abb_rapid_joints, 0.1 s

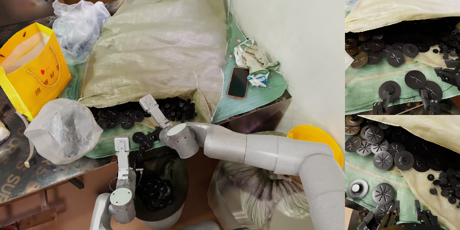R joints 52 26 -79 -88 91 30 -46, 518 -32 57, 59 23 -77, 36 -93 0, 27. L joints 4 6 24 -100 -12 32 16, 484 66 42, 85 -19 -49, -21 -98 0, 62. Camera 116 19 876, 48 -15 -87, -29 -96 0
T_ROB_R: MoveAbsJ [52.2,26.5,-78.6,-88.4,90.7,30.0,-45.5], vmax, fine, tool0;
T_ROB_R: g_MoveTo 27.3;
T_ROB_L: MoveAbsJ [4.4,6.2,24.4,-100.2,-11.7,32.3,15.8], vmax, fine, tool0;
T_ROB_L: g_MoveTo 61.9;

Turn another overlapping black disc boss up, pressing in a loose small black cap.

T_ROB_R: MoveAbsJ [49.2,34.4,-80.0,-93.2,84.8,23.6,-40.6], vmax, fine, tool0;
T_ROB_R: g_MoveTo 28.2;
T_ROB_L: MoveAbsJ [2.0,0.2,26.9,-99.5,-13.6,36.9,24.2], vmax, fine, tool0;
